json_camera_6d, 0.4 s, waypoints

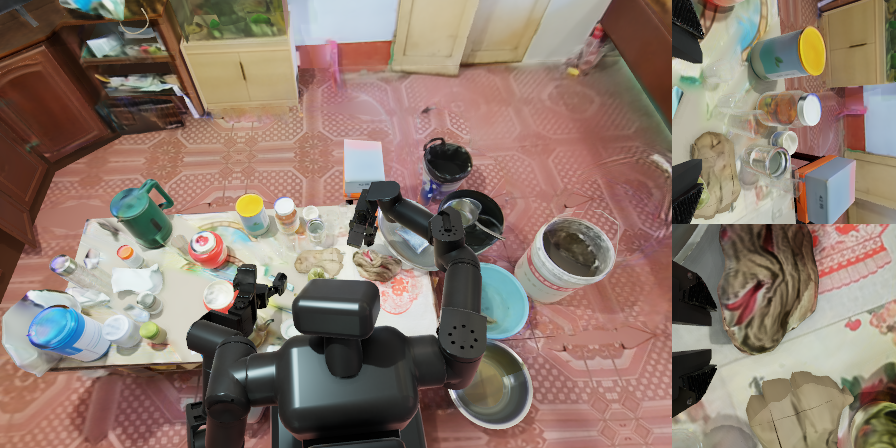R 96 66 1421, 0 54 84, -95 -28 17, 22. L -222 148 1202, 9 -42 90, 100 7 -7, 82. Camera 1335, -2 -50 -87
{"right": {"position": [0.096, 0.066, 1.421], "rotation": [-0.325, 0.797, -0.509, -0.946, -0.275, 0.173], "gripper": 0.022}, "left": {"position": [-0.222, 0.148, 1.202], "rotation": [0.031, -0.907, -0.420, 0.995, 0.066, -0.070], "gripper": 0.082}}

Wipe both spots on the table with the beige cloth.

{"right": {"position": [0.120, 0.060, 1.427], "rotation": [-0.333, 0.791, -0.514, -0.943, -0.280, 0.181], "gripper": 0.012}, "left": {"position": [-0.222, 0.148, 1.202], "rotation": [0.031, -0.907, -0.420, 0.995, 0.066, -0.070], "gripper": 0.082}}
